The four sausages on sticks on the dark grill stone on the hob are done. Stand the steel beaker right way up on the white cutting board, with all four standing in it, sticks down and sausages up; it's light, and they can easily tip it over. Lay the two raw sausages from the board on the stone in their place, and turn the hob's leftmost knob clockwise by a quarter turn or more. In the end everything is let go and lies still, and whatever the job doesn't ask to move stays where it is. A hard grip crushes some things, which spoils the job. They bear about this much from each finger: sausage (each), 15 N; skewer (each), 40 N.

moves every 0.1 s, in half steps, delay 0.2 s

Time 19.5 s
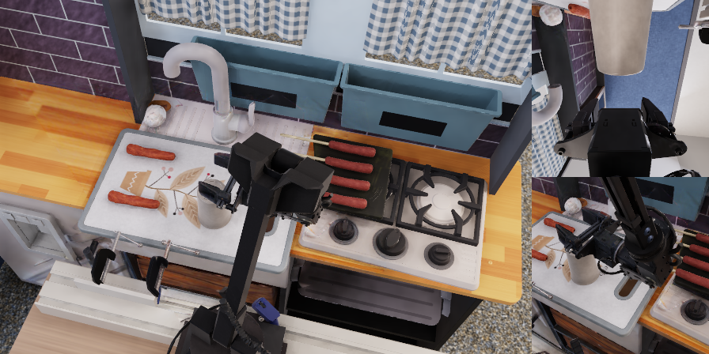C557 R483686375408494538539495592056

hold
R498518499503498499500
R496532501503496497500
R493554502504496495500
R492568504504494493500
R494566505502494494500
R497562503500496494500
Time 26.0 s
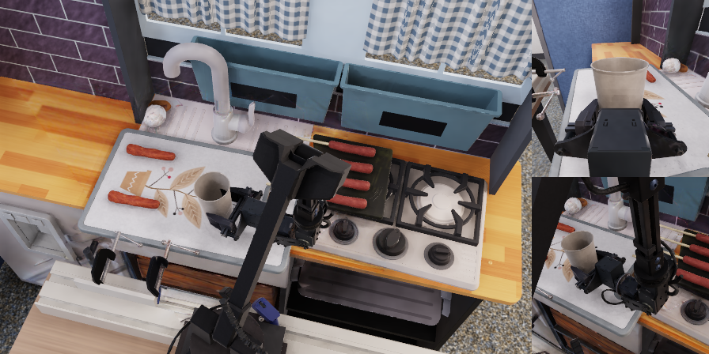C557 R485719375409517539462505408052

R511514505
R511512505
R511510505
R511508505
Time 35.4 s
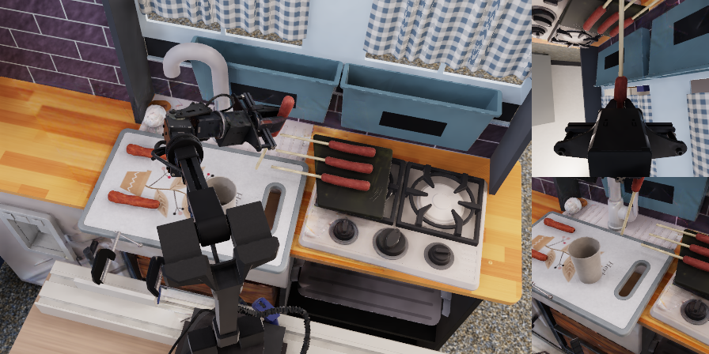C557 R511664386585536540542501409011

R480484498506494481500
R480484498503494482500
R483488501502494486500
R485490500504496489500
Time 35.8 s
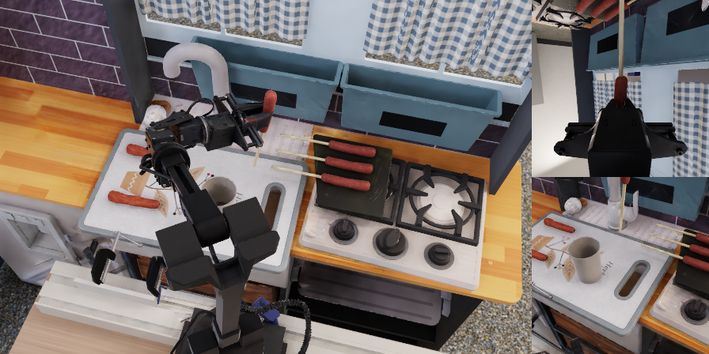C557 R506661385586524545547498412011

R488488498504498489500
R488488498504496487500
R485488500504496487500
R490492499502498492500
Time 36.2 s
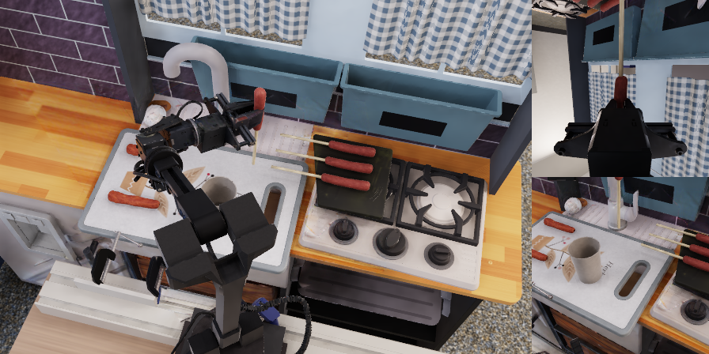C557 R503660385586518548549495413011

R496494501
R500494500
R500494500
R500494500
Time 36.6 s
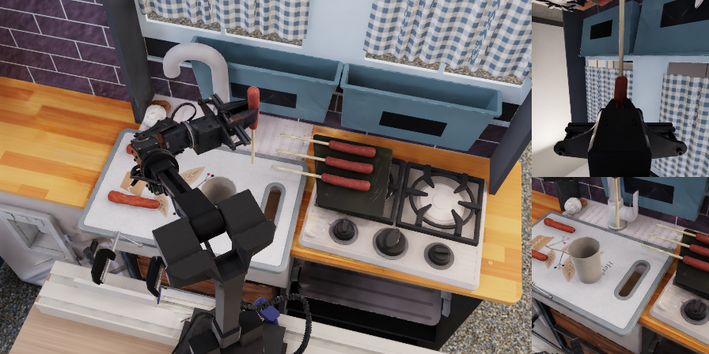C557 R501659385586514550551493414011

R500494500
R500494500
hold
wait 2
R488502492
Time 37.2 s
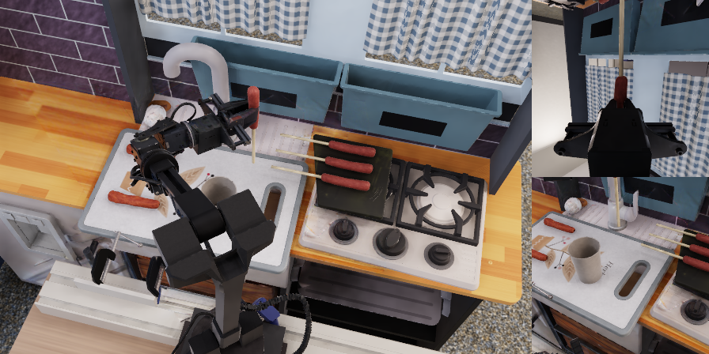C557 R501659385586513550551493414011

R473508485498500499500
R455522478493500502500
R442532472491500503500
R459522485495498503500
R472534496493498502500
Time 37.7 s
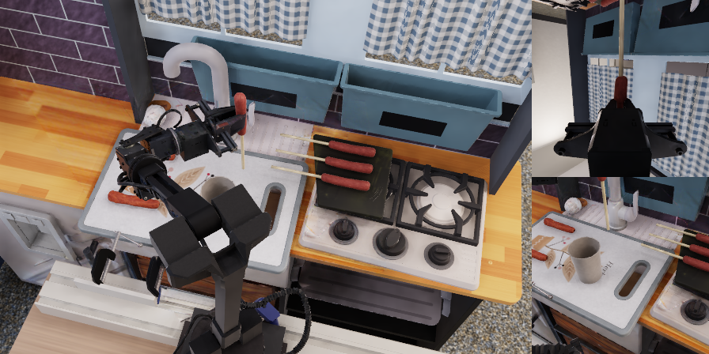C557 R495660382586513549550492414011

R476556495489502503500
R484568504486500504500
R496566511487500502500
R503544509491502501500
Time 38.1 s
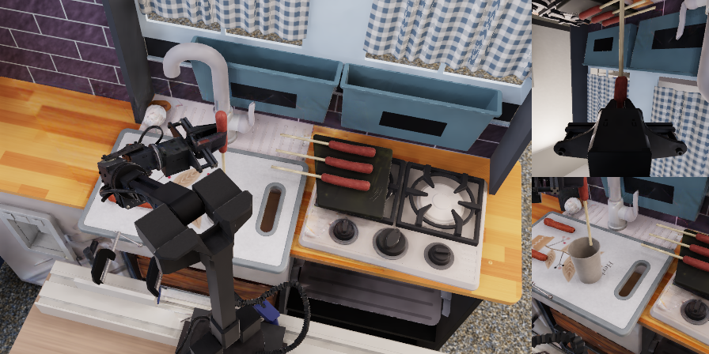C557 R489668381586516548550488414011

R506542508491502501500
R510544509492502504500
R512542510492502504500
R511528505493502502500
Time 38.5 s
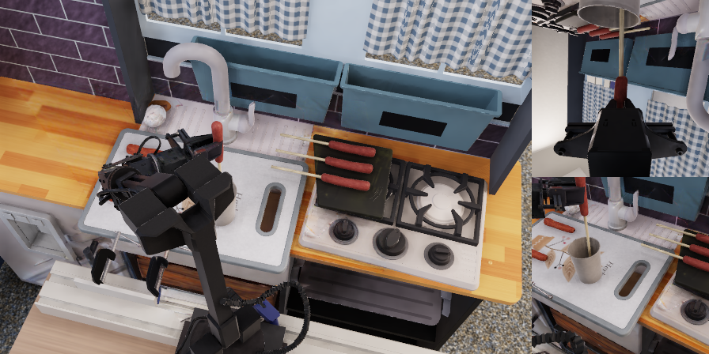C557 R488676383585519549551485416011

R508526502
R507526504
R508526502
R508522502
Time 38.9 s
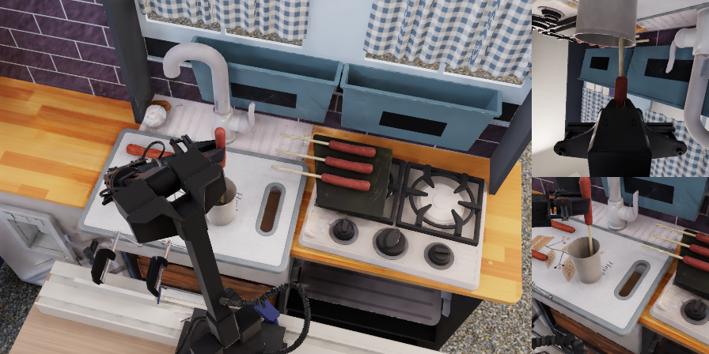C557 R488681384585520548551483416011

R508522502
R508520502
R506518500
R506516500497500503519
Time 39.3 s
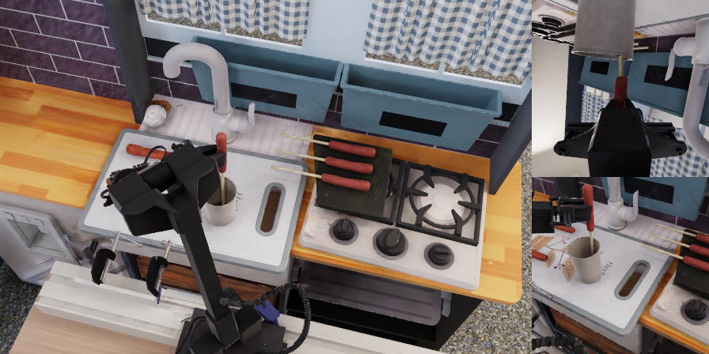C557 R489685384586521547551482416011

R506514502497500503519
R506510500497502501512
R508508500
R506506500
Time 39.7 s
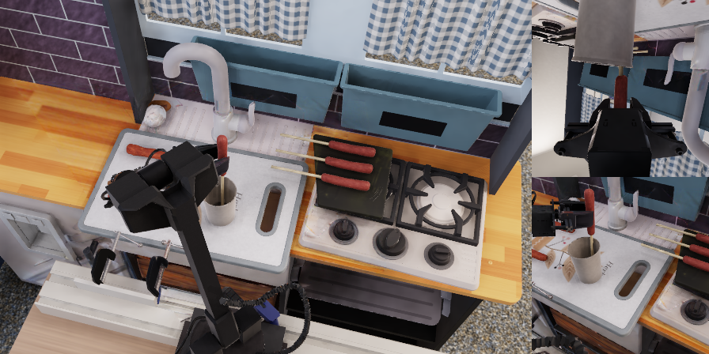C557 R489687384586521547551482416029

R506506500
R506506502
R506504500
hold
hold
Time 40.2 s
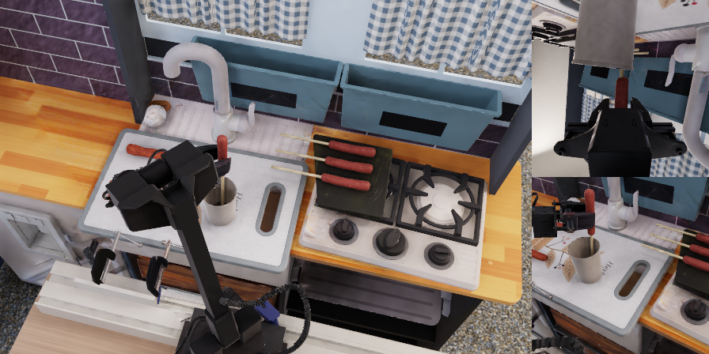C557 R489687385586522546550482415030

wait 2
R485494493
R469488484499500502500
R459470469500504513500
R455454455502508521500
R495440461502510528500
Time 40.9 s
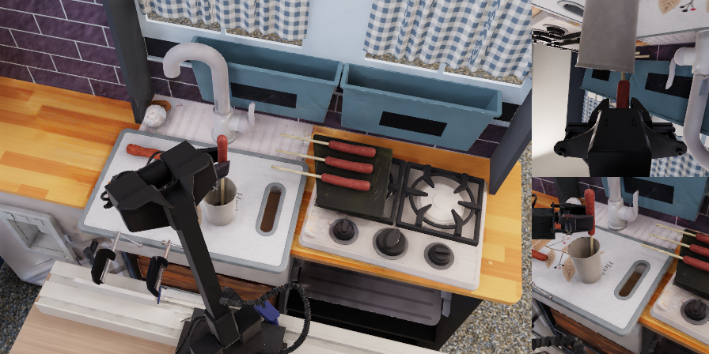C557 R488688382586525544549481415030

R537438468502514534500
R562454483503516532500
R572474497502516526500
R578484499499516523500
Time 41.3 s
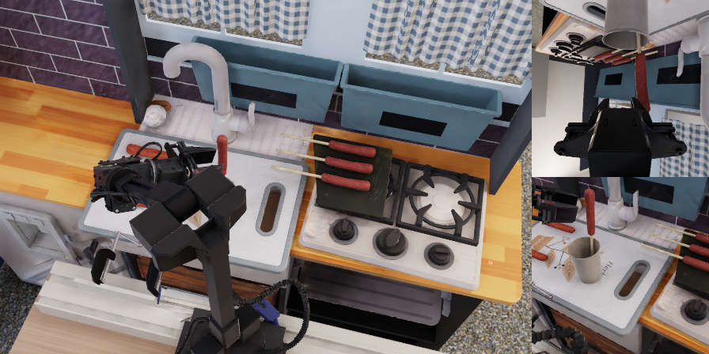C557 R490677375583541538545491411030

R553490498500510515500
R554498502500512515500
R562510509496510520500
R576510511497516522500
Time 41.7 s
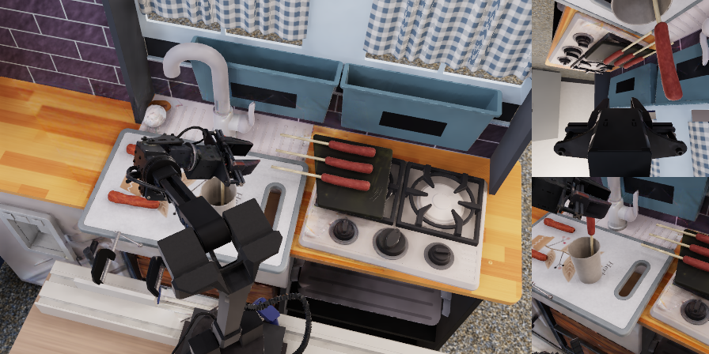C557 R503675376579552532539496408030

R553502506500514515500
R548512508502512515500
R554526517499510523500
R562530515497516522500
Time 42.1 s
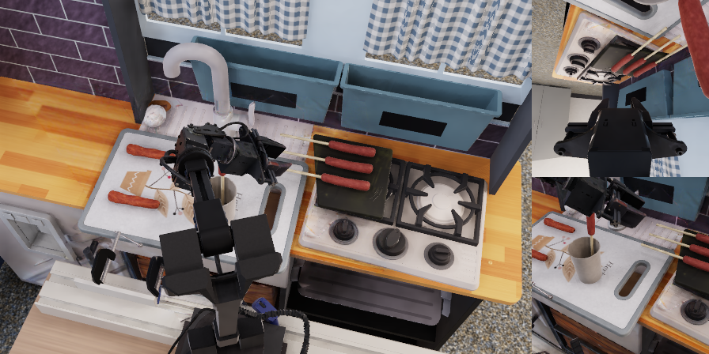C557 R515679377574563524533497406030

R562532517499520525500
R559540520497518530500
R543526515500514521500
R540526512500516521500
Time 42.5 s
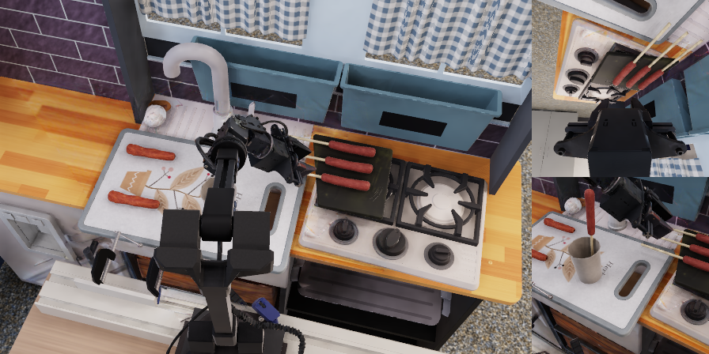C557 R526686380562576518525502403030

R538532518499516531500
R543534517498520533500
R540530514498520533500
R533526514498520533500
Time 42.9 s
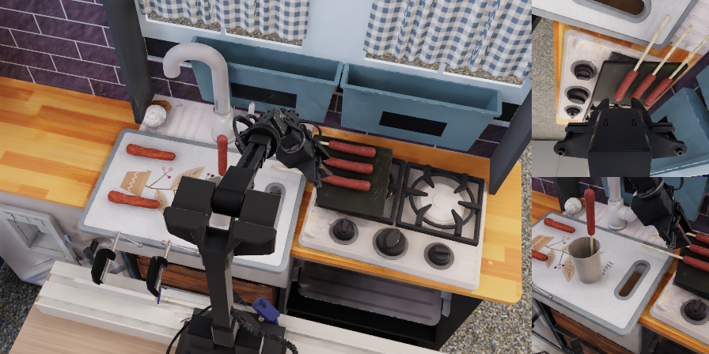C557 R533694382547588510514504401030

R529524513498520533500
R526522510496518534500
R523520507494520534500
R519516506496520534500
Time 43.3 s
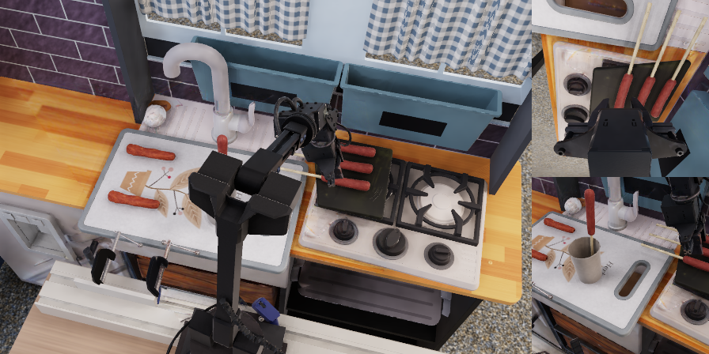C557 R539700385525597506500506400030

R515512505496518534500
R514506502498510520500
R511506504499508516500
R506506506497510522500
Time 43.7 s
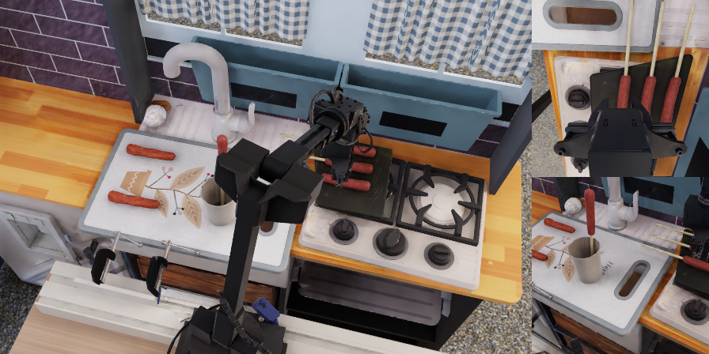C557 R542705385503600501486501401030

R505504504497506516500
R508506502498502506500
R507504504
R504502508
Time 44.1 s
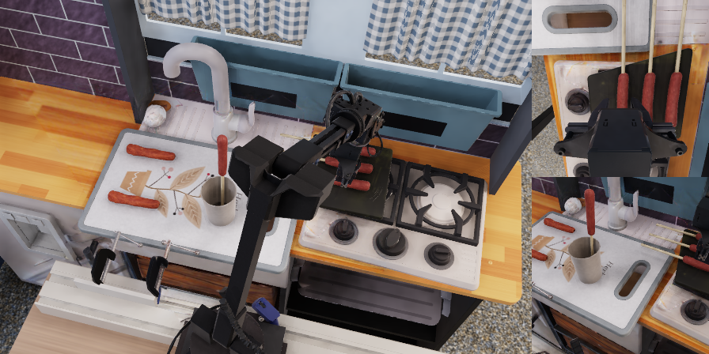C557 R543707385492600500481498402030

R505504506
R503500503
R503498505
R501496504
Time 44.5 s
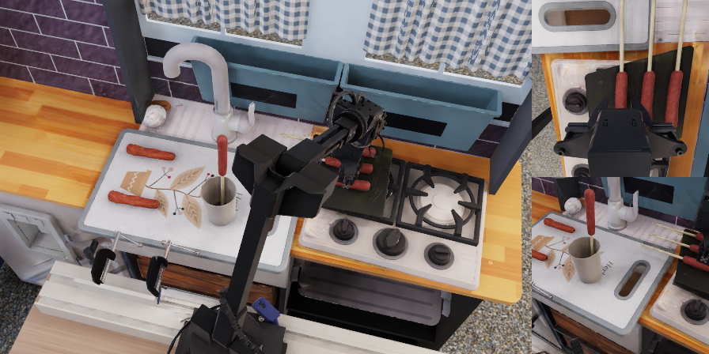C557 R544708385492600499481498402030

R501496504
R501496504
R501496504
R499498502
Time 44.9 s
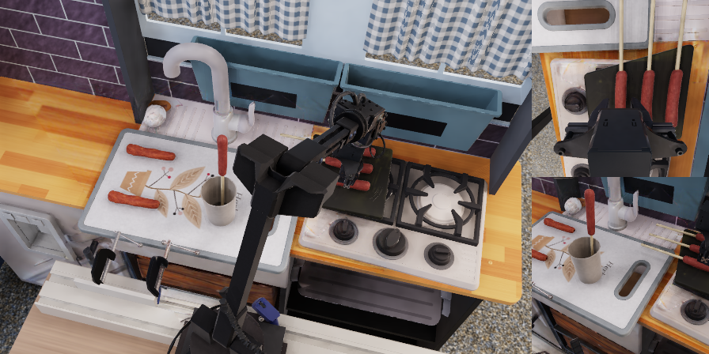C557 R545708385492600499481498402030

hold
hold
R497512497
R497524497499500502500
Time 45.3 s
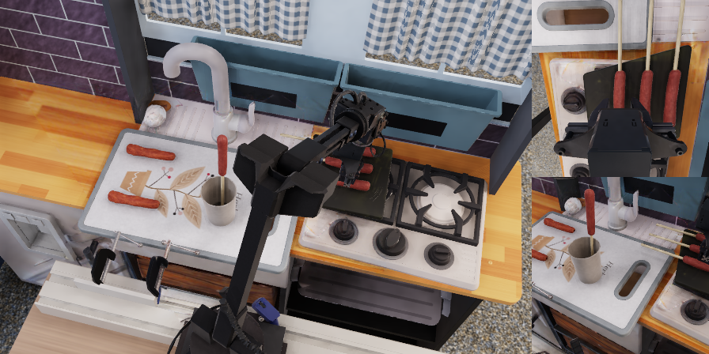C557 R545708386491600500481498402030

R495532496
R495538496
R495532494
R495526494
R496516499499500502495
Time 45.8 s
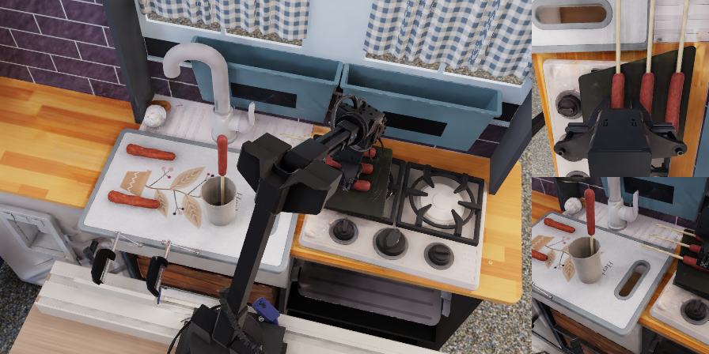C557 R544712386491600500481498402030

R497510497499500502495
R499506497500500500490
R499504497500500500490
R499504497500500500490
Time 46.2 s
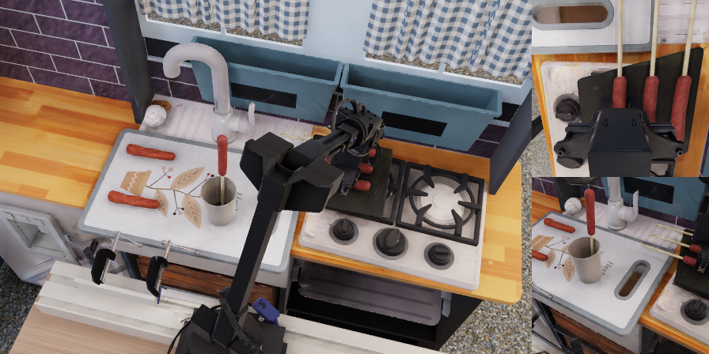C557 R544715386490599500481498402024

R499504497500500500491
R498504499501500498493
hold
hold
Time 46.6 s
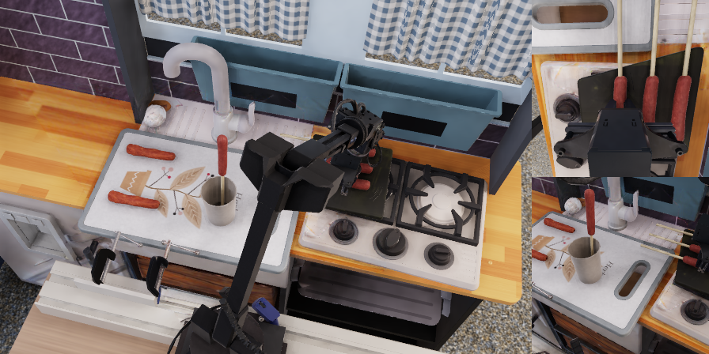C557 R544715386490599500482498402012

hold
R498500499498500499505
R502482501
R501468503501502498500
R500450506503498490500
R498436508503492482500
R489434509505488470500
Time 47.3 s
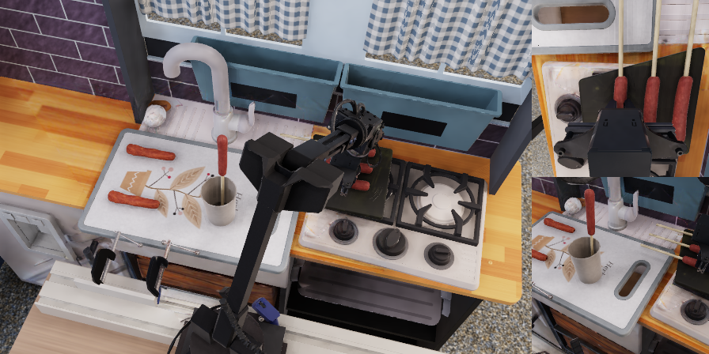C557 R544714386490600500482498402011

R479440512507484464500
R469444511507482464500
R471446512507482464500
R471446512507480464500
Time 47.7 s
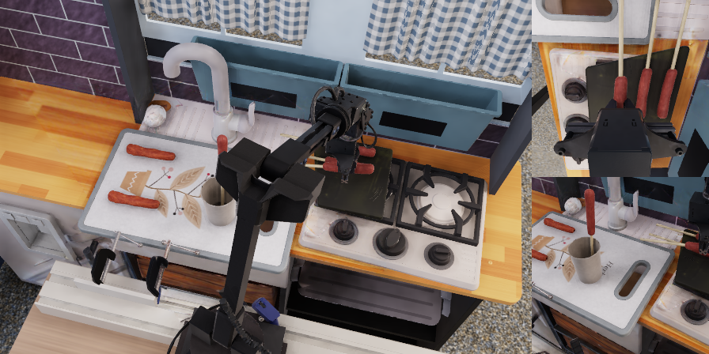C557 R543702386511599501488503401011

R471446512509480465500
R467446511509482465500
R465446510509482465500
R464448510509480465500
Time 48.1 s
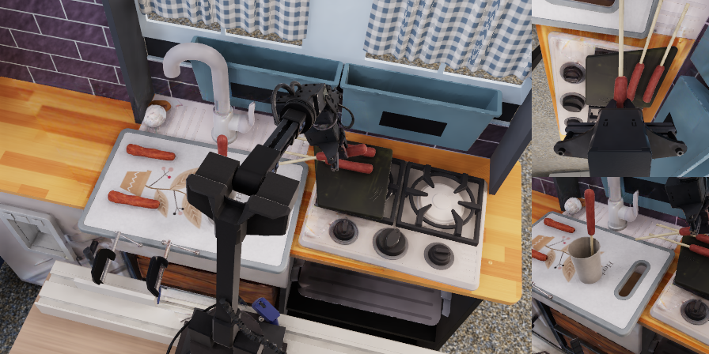C557 R539691387536593506501507400011

R462448507507482464500
R458450506507482464500
R455452503507482464500
R454456498505484464500
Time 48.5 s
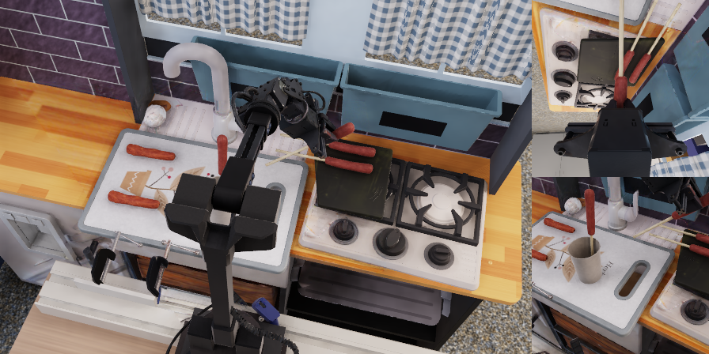C557 R533681389557580516515510402011

R453458498505484464500
R451462495507482464500
R449464495507482464500
R447466494507484464500
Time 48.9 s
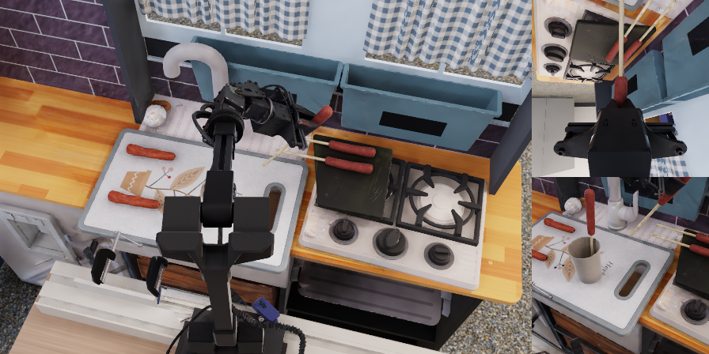C557 R525672389574563526528507404011

R447466494507484464500
R447468494507482464500
R452470493508484469500
R466480496505490478500
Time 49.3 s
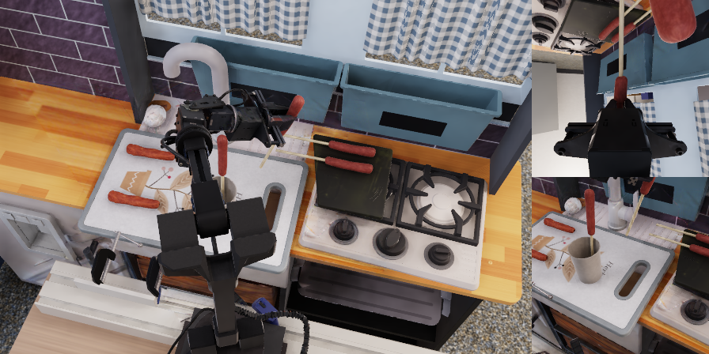C557 R515666388584541536539501408011

R472482496505492483500
R475482494506492481500
R472484496505492483500
R476486497504494487500
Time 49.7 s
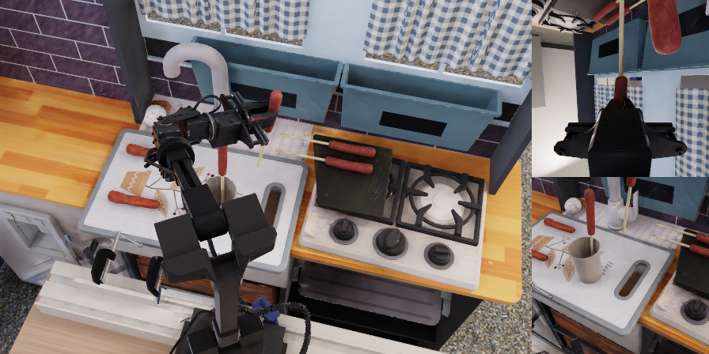C557 R508663387586527543546496411011

R482488499504496489500
R484488497505496489500
R482486497505496489500
R482486497504496489500
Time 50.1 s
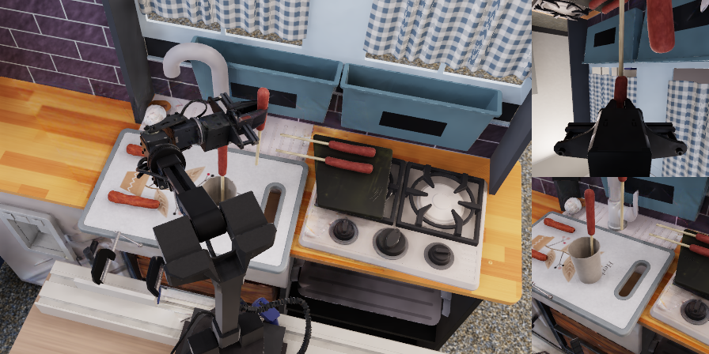C557 R504660386586519547549494413011

R486488498505496491500
R492492498504498495500
R494494498
R496494499
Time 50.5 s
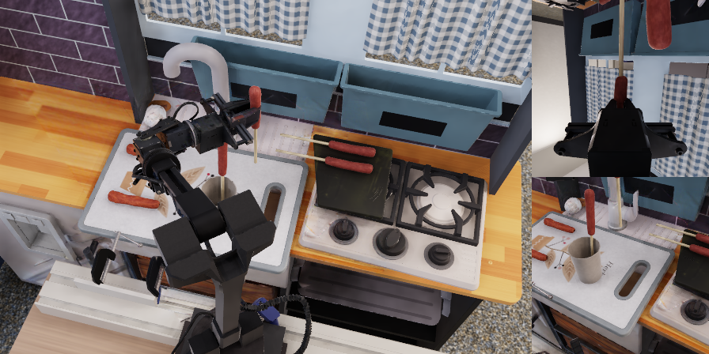C557 R502659385586514550551492414011

R496494499
R496494499
R498496499
hold
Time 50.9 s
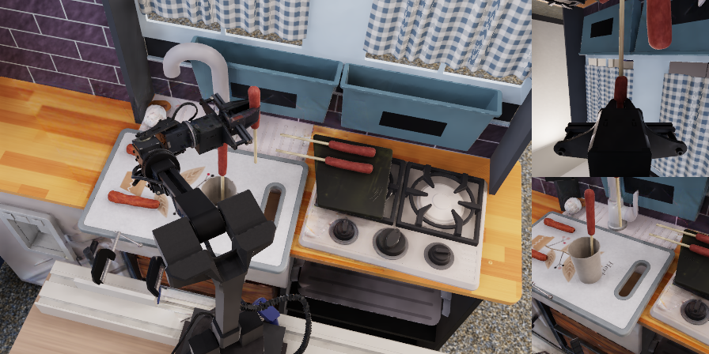C557 R502659385586513550551492414011

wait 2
R488504490501500503500
R475508480501500504500
R462520467500500508500
R454530459499500510500
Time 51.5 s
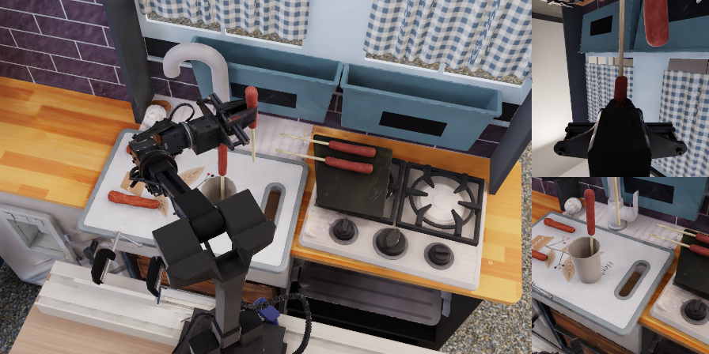C557 R500658384586511550551493414011

R468520474498498506500
R479534479500496508500
R489556474500500513500
R500568481497500510500
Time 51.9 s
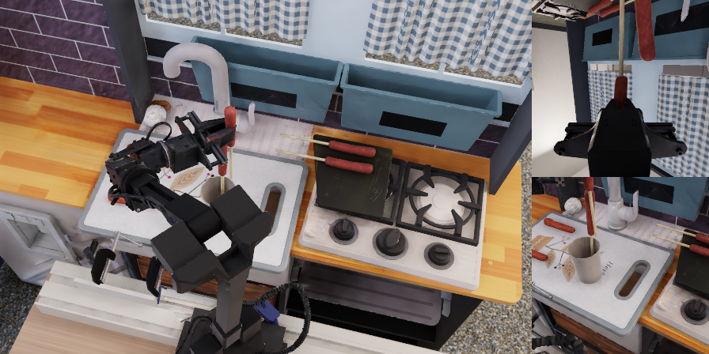C557 R493662378585516551552498414011

R509566492499498510500
R508544496498498508500
R511538497496500505500
R513542498498500508500
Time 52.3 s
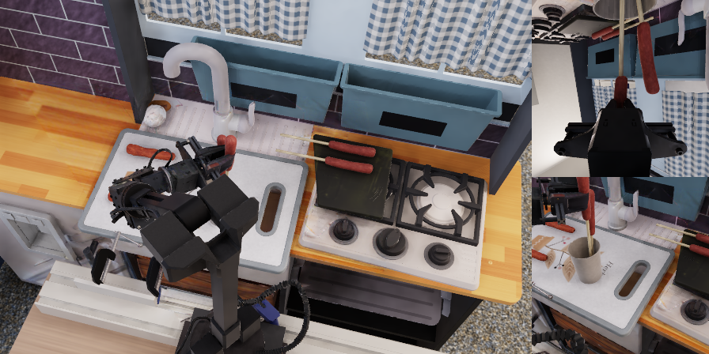C557 R493674375583520552552503415011

R516542496496500505500
R513526498
R511522499
R508524500
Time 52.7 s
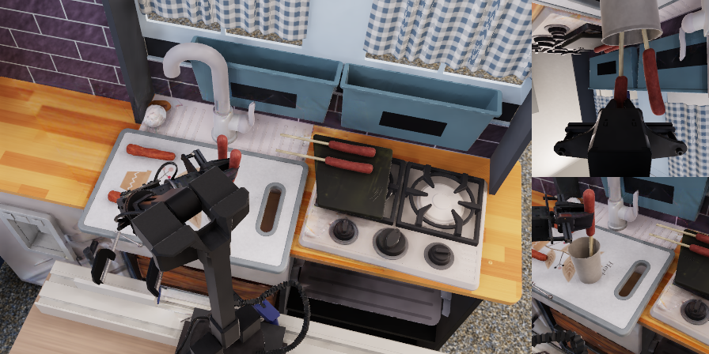C557 R494681374582523552552505415011

R508524500
R508522500
R506520500
R507518498
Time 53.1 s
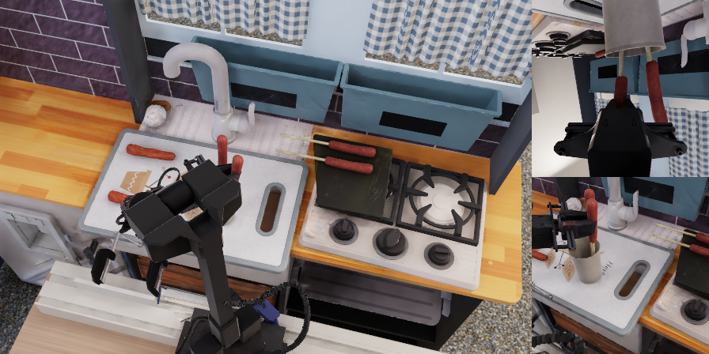C557 R495684374582523552553505415011

R506516500
R506514500497502503519
R506512500497502503519
R506510500497502503512
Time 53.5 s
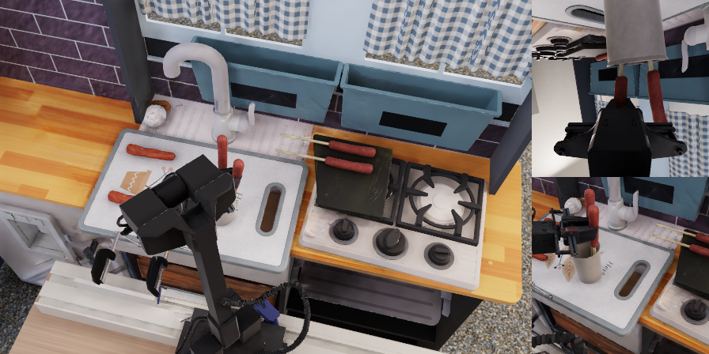C557 R495686374582523552553505415015

R506508500
R506506500
R506506500
R504506499
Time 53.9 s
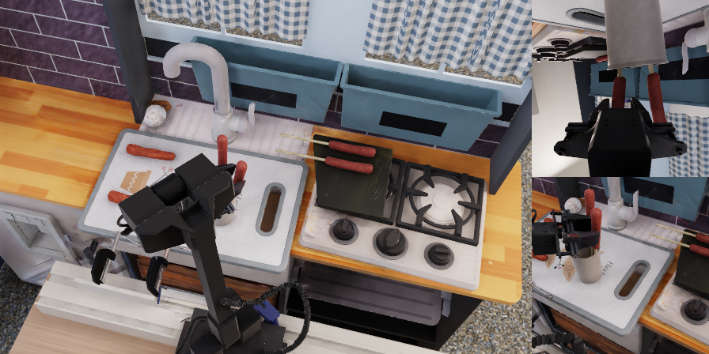C557 R495687374582524552552505415030

R504506499
R504504499
R503502499
hold
hold
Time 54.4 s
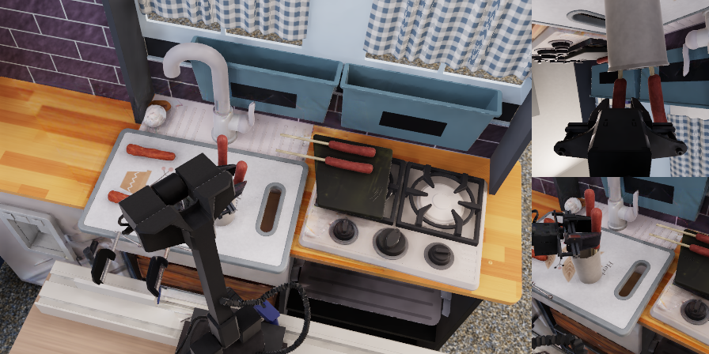C557 R496688374582525552552505415030

hold
R488494492
R474486484
R462460480499504510500
R454436480498506520500
R484412497501508532500
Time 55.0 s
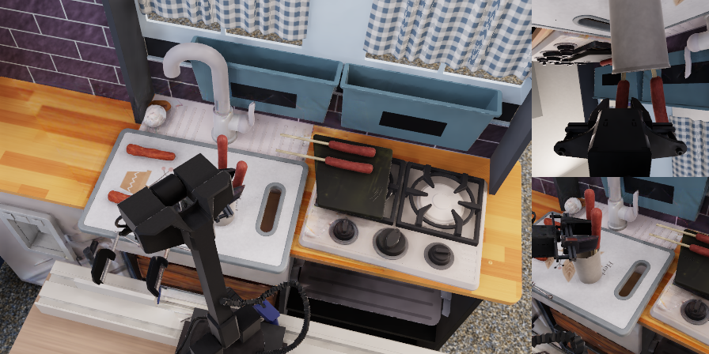C557 R495688372583527549550503413030

R514402515501512536500
R541424523504514535500
R561454527502516528500
R565466528499516525500
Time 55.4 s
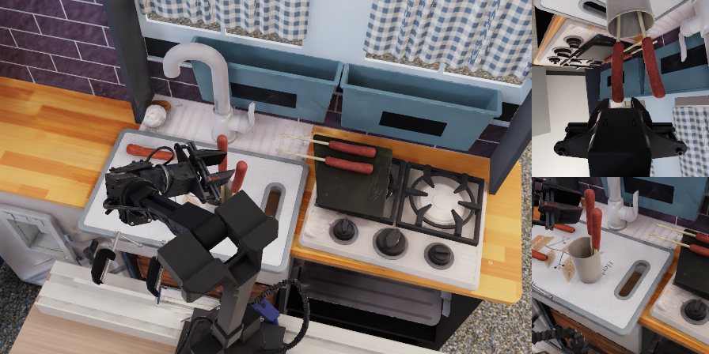C557 R494673372579544543545507411030

R542476519501512517500
R544488520504510516500
R556498530498508520500
R570496532499514523500
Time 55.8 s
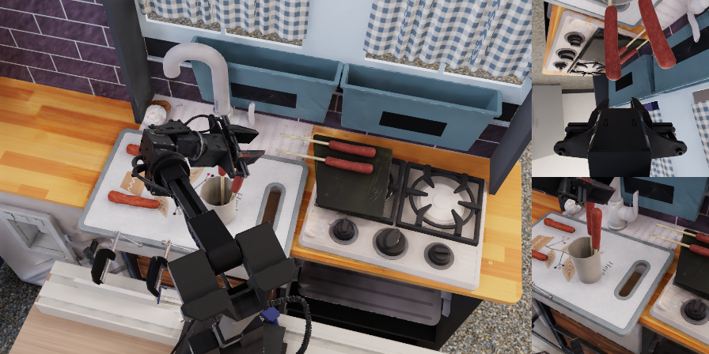C557 R505669376575556535536511407030

R549496519500512515500
R545510518500512515500
R548526527498508520500
R560530529495512522500
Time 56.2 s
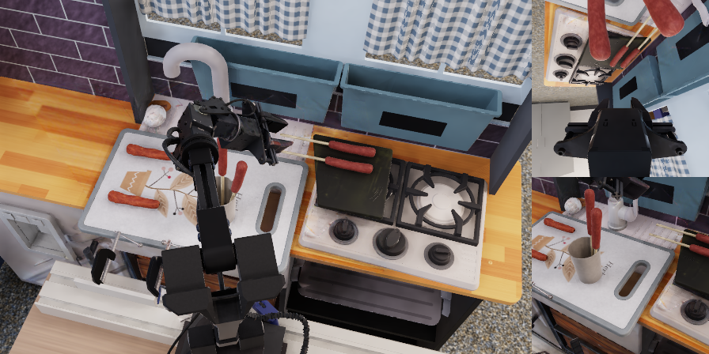C557 R515670380568566531529514405030

R545518516496510511500
R541524517498510514500
R541536523497510522500
R545538522495512522500
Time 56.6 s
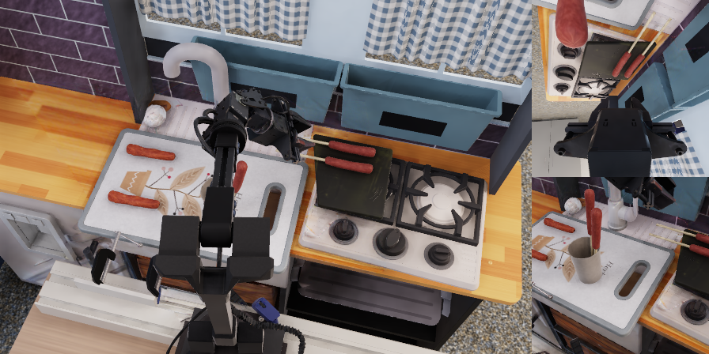C557 R524677385561576525521515403030

R548542521494514525500
R547546523495514530500
R535528515497510518500
R529526513496512520500
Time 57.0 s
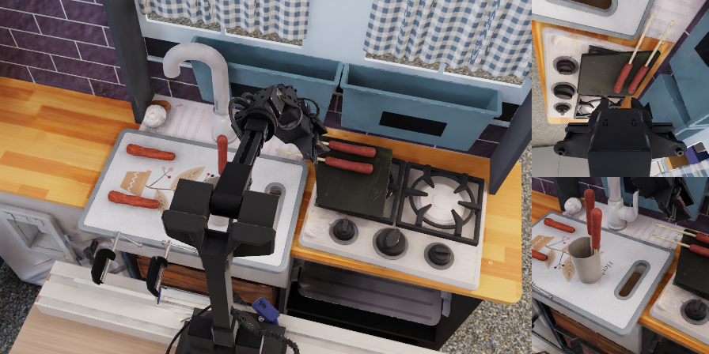C557 R532686388547587517512514402030

R528532519495512530500
R533536514492516533500
R532536510490518532500
R529530509492516533500
